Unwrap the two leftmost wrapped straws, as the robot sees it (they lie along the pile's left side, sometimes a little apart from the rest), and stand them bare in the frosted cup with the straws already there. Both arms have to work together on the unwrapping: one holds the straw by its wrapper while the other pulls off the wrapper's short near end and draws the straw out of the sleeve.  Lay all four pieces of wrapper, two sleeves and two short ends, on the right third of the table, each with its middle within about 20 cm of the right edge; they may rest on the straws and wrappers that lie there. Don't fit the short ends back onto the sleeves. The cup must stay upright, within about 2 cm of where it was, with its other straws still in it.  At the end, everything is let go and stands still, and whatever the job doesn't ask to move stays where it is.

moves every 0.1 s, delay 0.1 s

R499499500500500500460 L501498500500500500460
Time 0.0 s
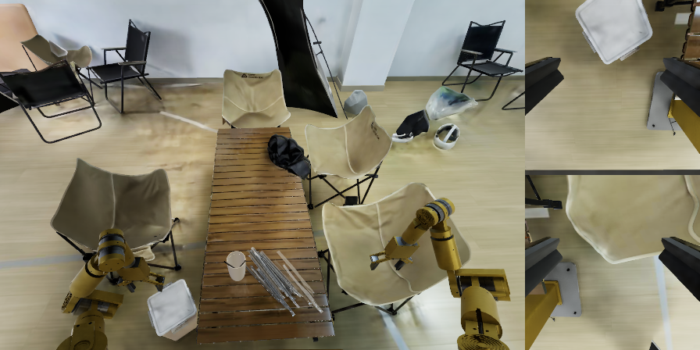C546 R627771379498600501600502501091e663720342 L389772355500600499600500503092e353725329

R495496504501500501460 L506494502501501499460
R492493505501500501460 L508489504501501499460e492483505
R490491506501499501460e505485504 L510486504501501499460e490477506
R489490506502499501476e507482504 L505484505502500500476
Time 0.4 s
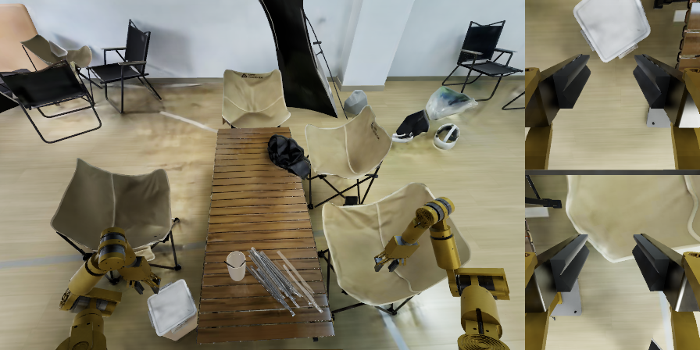C546 R624770378498600499600502502033e662719343 L391769354500600498600500503033e352721330

R494489506502500500489 L508484505502500499488
R494492506 L508488504e494482504
R492493506 L509488505e491478503
R490492505e503486504 L505486505
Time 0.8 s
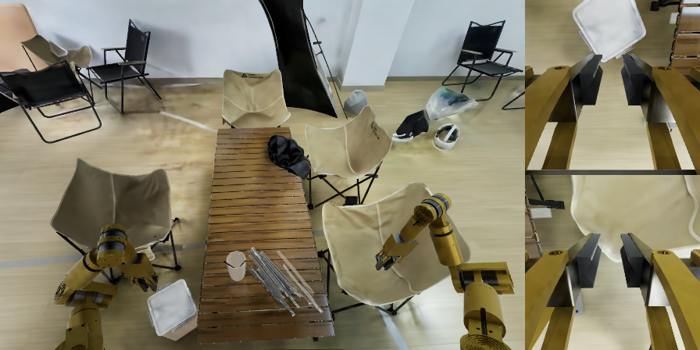C546 R624767379498600501600502501020e664714344 L392765355500600498600500503020e351715332

R490492505e506483502 L507487504
R496492505 L507491503
R496495504 L506495503e496489501
R496497504 L504497502e494490499
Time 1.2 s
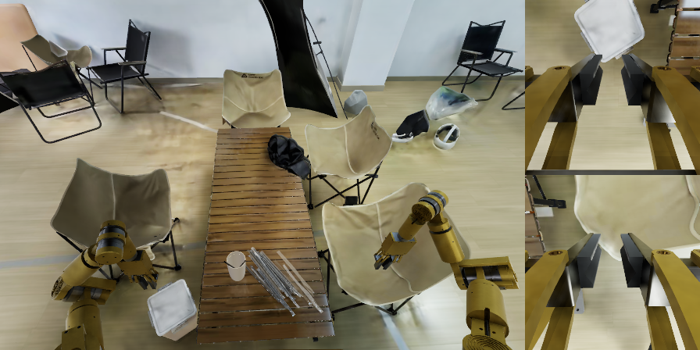C546 R622765379498600500600502501020e664711345 L395762356500600498600500504020e350711334

R496498504 L501497502
R496498504 L503497502
R496498504 L503497502
R496498503 L504498502
R496499503 L504498502
R497499502 L504498502
R497499502 L504498502
R498499503 L504498501
R498499502 L504498501
R498499502 L504498502
R497499502 L504498502
R497499502 L503498502
R498499502 L503498501
R498499502 L504498501
R498499502 L504498502
R493501504501499501500e498501501 L504498502
R482506511503497502500e494504502 L504498502
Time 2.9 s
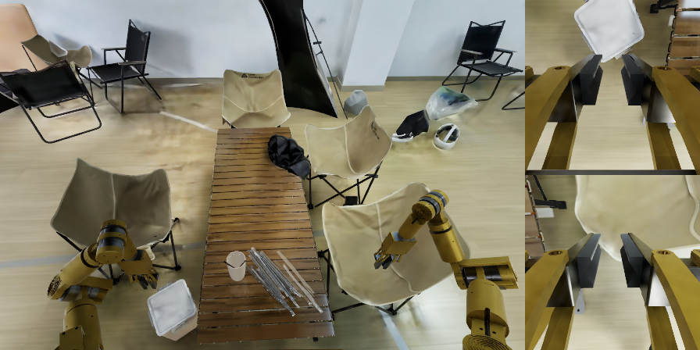C546 R622765380498600501600502501020e663711345 L394762356500600498600500504020e349709333

R467514517505494503500e488508503 L504498502
R451520522507491505500e483512504 L504498501
R437524524509489507500e478515504 L502498501
R424526524510487508500e474517504
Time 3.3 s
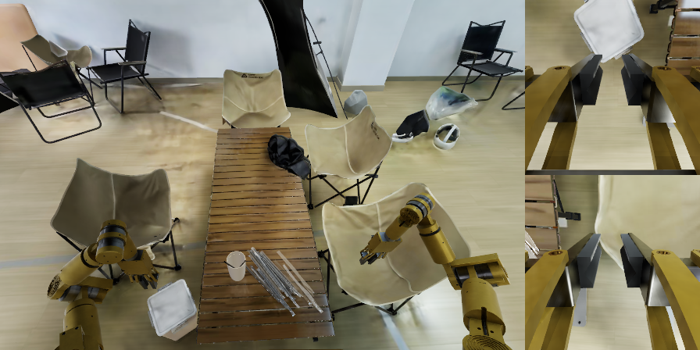C546 R603773390490599511599508513020e657715346 L394762356500600499600500504020e349709333

R414526520511485508500e470518504
R405523514512483509500e468518503
R399518507512482510500e467518501
R399513499512483511500e467517500
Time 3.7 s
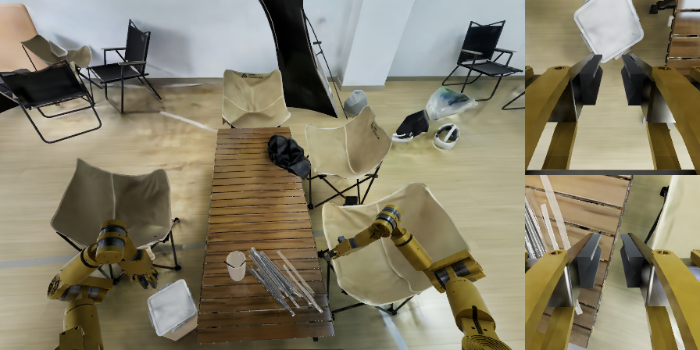C546 R566783397474593524591516537020e646722347 L394761356500600499600500504020e349709333

R400507491512483512500e470516498
R407502484511483511500e472514497
R417497480510485510500e474512497
R431494478508488509500e478510497
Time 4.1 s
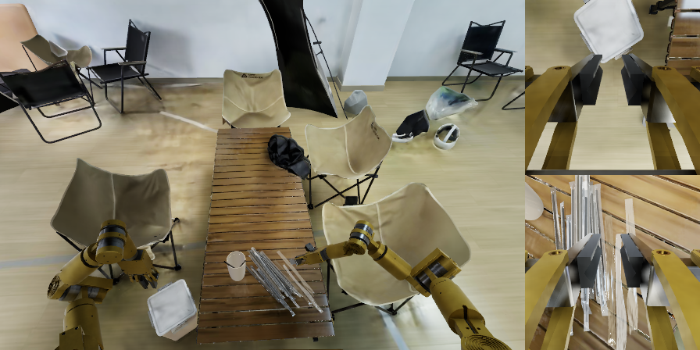C546 R528784393453583531577522560020e635727346 L394761356500600499600500504020e349709334

R448494480506490507500e484507497
R468495487503494505500e491504498
R487497495501498502500e496502499
R496499499
